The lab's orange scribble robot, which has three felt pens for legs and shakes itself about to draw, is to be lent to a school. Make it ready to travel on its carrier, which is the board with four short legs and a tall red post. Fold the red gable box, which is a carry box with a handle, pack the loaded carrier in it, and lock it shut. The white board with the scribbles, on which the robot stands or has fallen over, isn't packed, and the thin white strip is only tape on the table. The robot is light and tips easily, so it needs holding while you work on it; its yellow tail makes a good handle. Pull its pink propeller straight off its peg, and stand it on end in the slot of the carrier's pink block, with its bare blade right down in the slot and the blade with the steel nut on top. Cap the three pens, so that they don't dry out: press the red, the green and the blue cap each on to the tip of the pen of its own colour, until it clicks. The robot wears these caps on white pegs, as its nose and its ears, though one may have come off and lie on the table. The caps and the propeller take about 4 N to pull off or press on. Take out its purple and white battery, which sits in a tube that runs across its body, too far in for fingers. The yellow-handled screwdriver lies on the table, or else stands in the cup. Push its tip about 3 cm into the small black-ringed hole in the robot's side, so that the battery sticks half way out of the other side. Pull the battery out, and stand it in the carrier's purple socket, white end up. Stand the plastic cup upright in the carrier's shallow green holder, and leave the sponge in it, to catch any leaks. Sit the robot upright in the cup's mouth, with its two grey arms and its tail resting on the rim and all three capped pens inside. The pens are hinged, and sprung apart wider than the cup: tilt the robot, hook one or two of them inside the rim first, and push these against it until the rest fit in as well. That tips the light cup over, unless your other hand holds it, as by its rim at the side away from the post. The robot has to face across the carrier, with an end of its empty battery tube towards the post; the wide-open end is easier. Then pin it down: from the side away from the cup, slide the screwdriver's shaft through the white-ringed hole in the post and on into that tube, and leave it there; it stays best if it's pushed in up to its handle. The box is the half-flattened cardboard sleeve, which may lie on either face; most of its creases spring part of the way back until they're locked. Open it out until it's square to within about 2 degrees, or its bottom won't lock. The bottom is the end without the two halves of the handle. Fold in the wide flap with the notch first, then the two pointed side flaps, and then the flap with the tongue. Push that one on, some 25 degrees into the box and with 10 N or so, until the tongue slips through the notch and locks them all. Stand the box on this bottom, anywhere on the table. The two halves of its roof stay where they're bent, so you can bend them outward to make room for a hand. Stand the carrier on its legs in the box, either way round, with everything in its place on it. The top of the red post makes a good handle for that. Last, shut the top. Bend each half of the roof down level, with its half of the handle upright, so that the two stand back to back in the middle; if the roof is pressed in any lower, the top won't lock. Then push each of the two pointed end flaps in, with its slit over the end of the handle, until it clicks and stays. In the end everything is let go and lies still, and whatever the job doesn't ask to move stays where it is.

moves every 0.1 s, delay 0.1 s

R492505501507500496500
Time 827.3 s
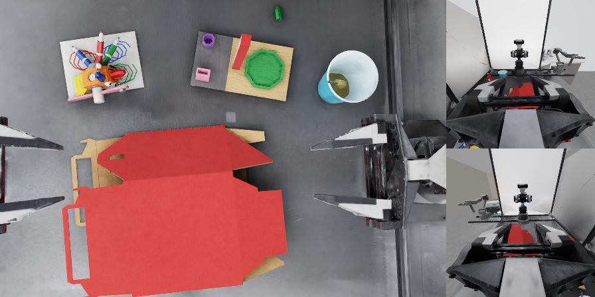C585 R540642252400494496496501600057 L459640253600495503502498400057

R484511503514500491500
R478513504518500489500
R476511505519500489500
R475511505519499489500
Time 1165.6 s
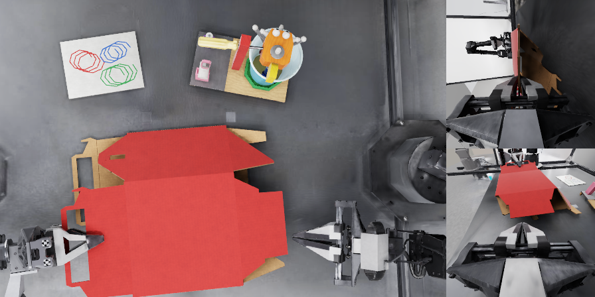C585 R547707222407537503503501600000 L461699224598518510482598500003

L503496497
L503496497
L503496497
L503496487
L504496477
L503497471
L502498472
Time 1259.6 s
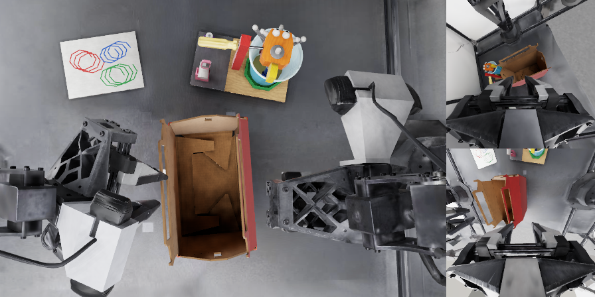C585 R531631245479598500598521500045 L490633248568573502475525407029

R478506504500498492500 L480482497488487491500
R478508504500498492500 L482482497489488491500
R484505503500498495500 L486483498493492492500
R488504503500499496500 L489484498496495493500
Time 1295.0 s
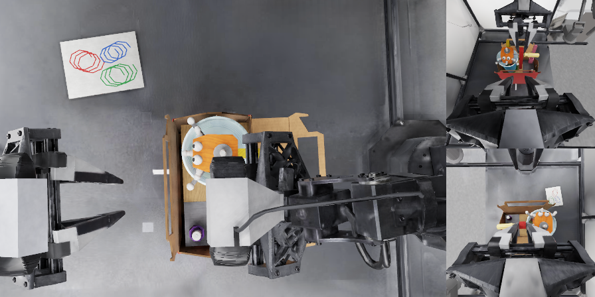C585 R508638244445583498496500600016 L480628246576565505506501400029

R500507500
R499506500
R499506500
R499507500
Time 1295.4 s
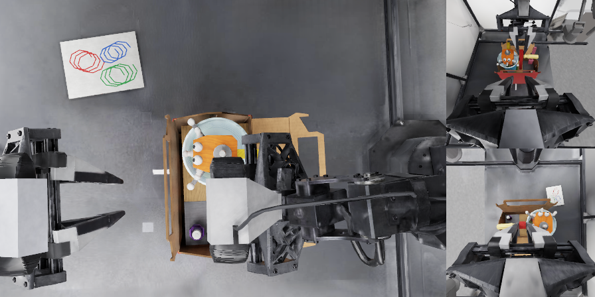C585 R508641244445583498496500600016 L480628246576565505506501400029

R499507500
R499507500
R500503500
hold
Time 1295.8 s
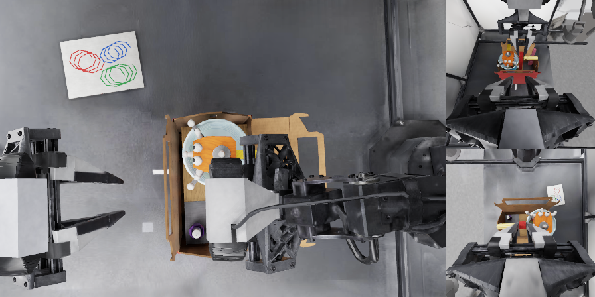C585 R508644244445583498496500600016 L480628246576565505506501400029

hold
hold
hold
hold
hold
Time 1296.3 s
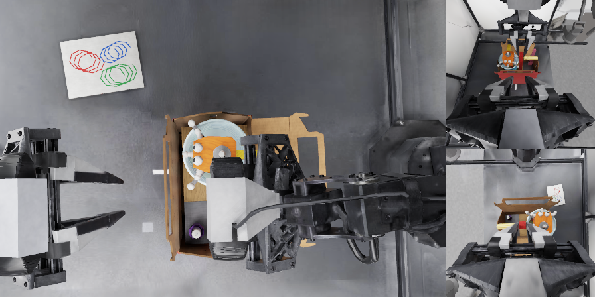C585 R508644244445583498496500600016 L480628246576565505506501400029

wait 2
R499503500
R499506499
R500508500
R500509500
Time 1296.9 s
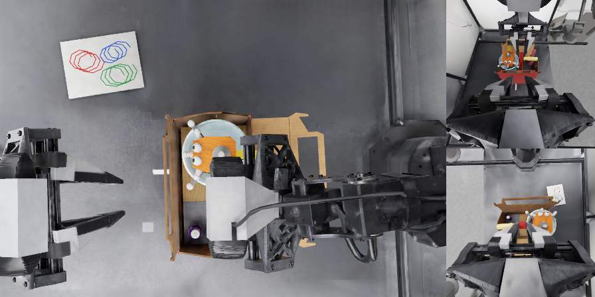C585 R508645244444583498497501600016 L480628246576565505506501400029

R500508500
R500507500
R500508500
R500507500
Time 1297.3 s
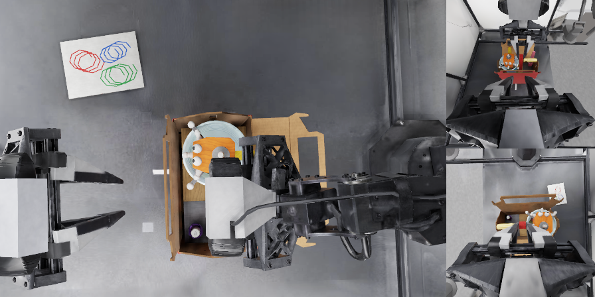C585 R508648244444583498497501600016 L480628246576565505506501400029

R500508500
R500508500
R500508500
R500507500
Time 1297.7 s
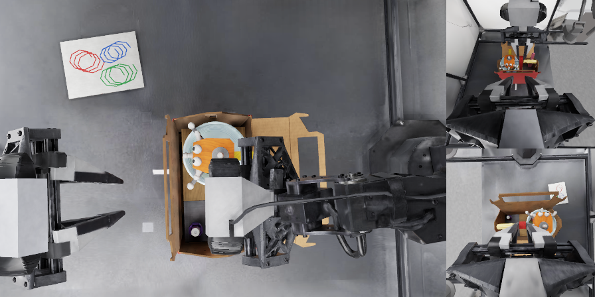C585 R508650244444583498497501600016 L480628246576565505506501400029

R500507500
R500508500
R500508500
R500507500
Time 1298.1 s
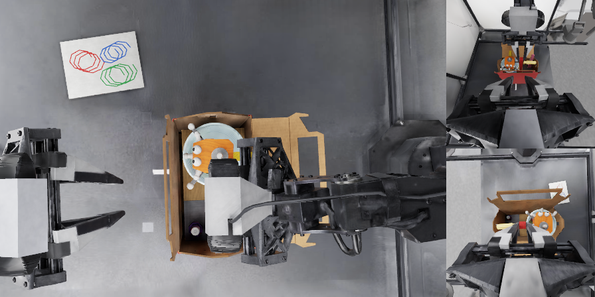C585 R508654244444583498497501600016 L480628246576565505506501400029

R500507500
R500507500
R499508500
R499508500
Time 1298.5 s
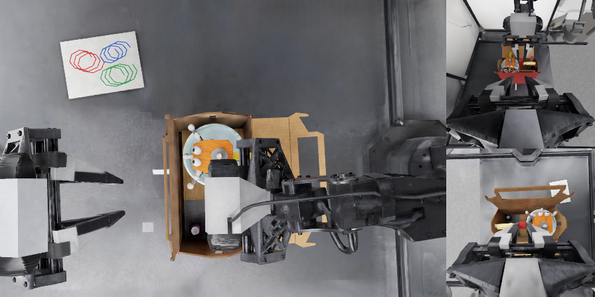C585 R508656244444583498497501600016 L480628246576565505506501400029

R500509500
R500509500
R500510501
R499509500
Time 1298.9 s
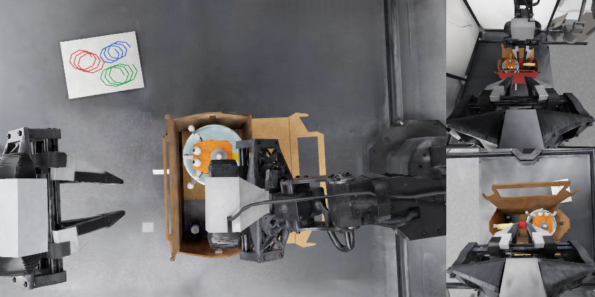C585 R508659244444583498497501600016 L480628246576565505506501400029

R499509501
R499510500
R499511500
R499511500
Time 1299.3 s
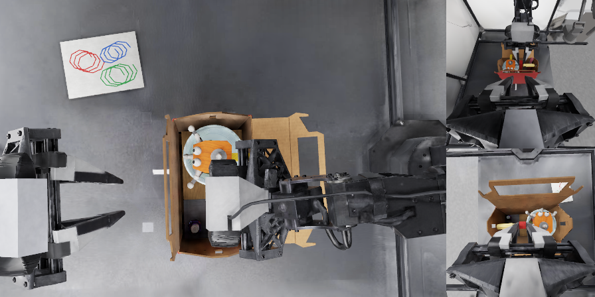C585 R508661244444583498497501600016 L480628246576565505506501400029

R499512500
R499513500
R499514500
R499513500
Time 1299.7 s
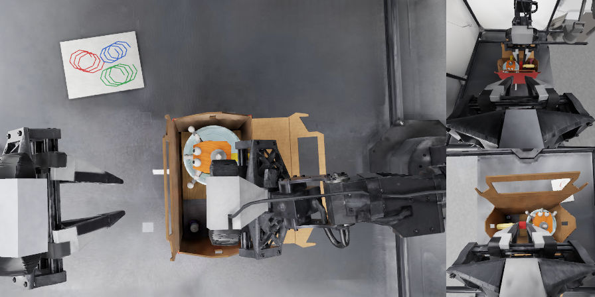C585 R508663244443582498497501600016 L480628246576565505506501400029

R499514500
R499515500
R499516500
R499516500
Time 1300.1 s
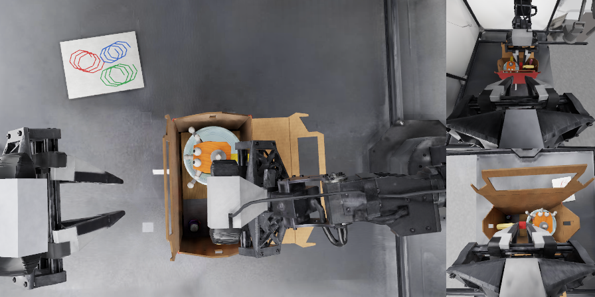C585 R508666244443582498497501600016 L480628246576565505506501400029

R498515500
R499516500
R499516500
R499515500
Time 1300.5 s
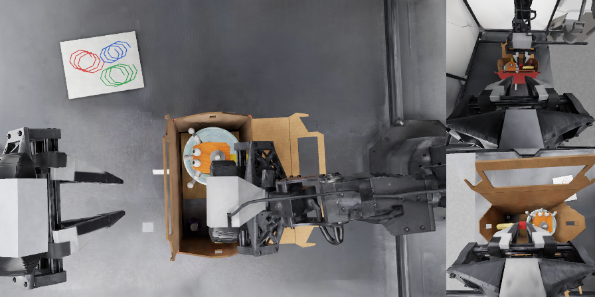C585 R508668244443582498497501600016 L480628246576565505506501400029

R499516500
R499513500
R499513500
R499513500
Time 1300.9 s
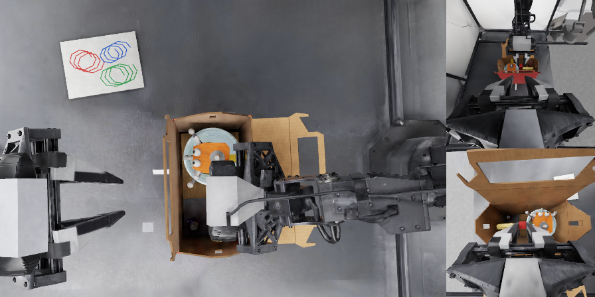C585 R508671244443582498497501600016 L480628246576565505506501400029

R499514500
R499514500
R499514500
R500515500
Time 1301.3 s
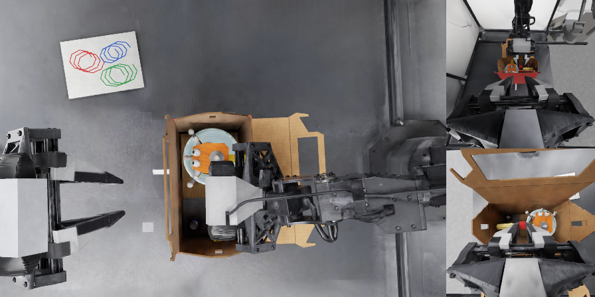C585 R507673244443582498497501600016 L480628246576565505506501400029

R500515500
R499514500
R499514500
R499514500
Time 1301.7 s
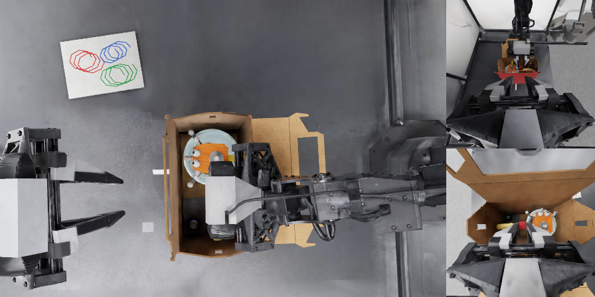C585 R507675244443582498497501600016 L480628246576565505506501400029

R500513500
R500511500
R500511500
R501511500500500497490
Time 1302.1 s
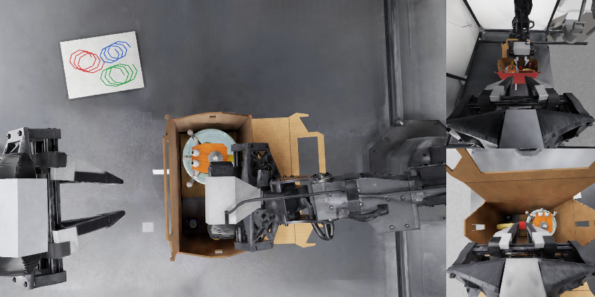C585 R507676244442582498497500600016 L480628246576565505506501400029

R501511500500500497490
R501511500500500497490
R501511500500500497490
R501511500
R501511500
R501511500500500497490
R501511500
R501511500
R501511500
R501511500
R500500500500500500490
R500500500
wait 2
R500501500500500500514
R500501500500500500511
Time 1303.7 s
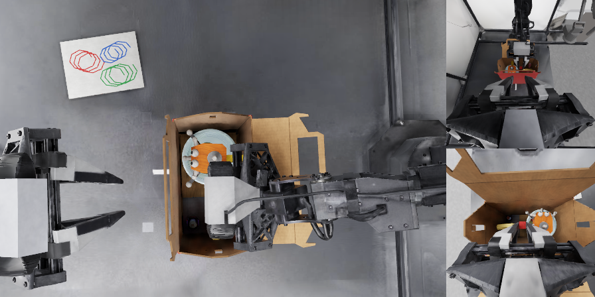C585 R507676244442581498497501600016 L480628246576565505506501400029

R501501500500500499509
R502502500
R501502501
hold
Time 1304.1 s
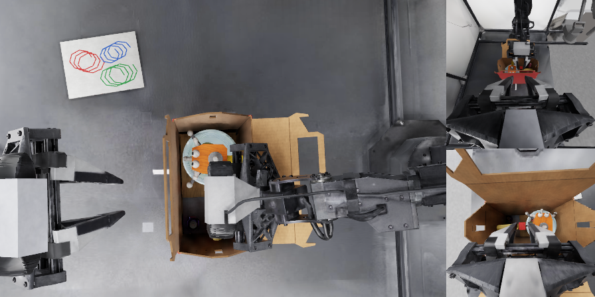C585 R507676244442581497497501600026 L480628246576565505506501400029

R506493500
R511484500
R516475500
R518471500
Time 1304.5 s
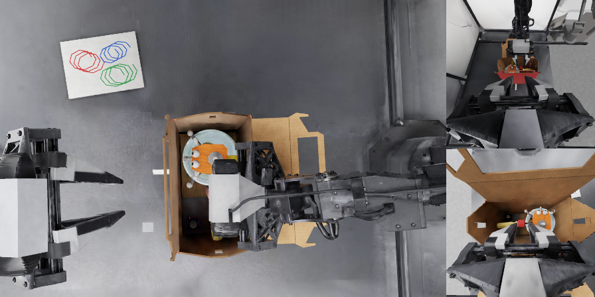C585 R509674245443582498498501600026 L480628246576565505506501400029

R519466499
R520463498
R515472497
R515472496
